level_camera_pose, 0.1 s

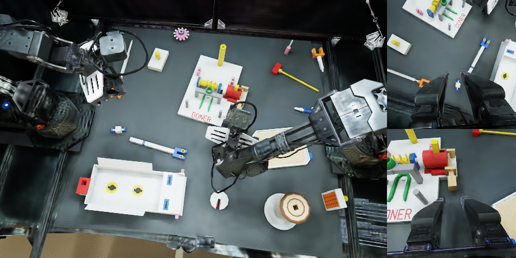R 141 776 343, 25 50 83, 95 3 -31, 27. L -177 592 354, 51 85 14, 26 0 -97, 19. Camera 802, 1 93 38, 100 -1 0
R535694336525550583595503469027 L456648338551585514526500403019

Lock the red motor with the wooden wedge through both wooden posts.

R535694336526550583595503469003 L456648338551585514526500403020
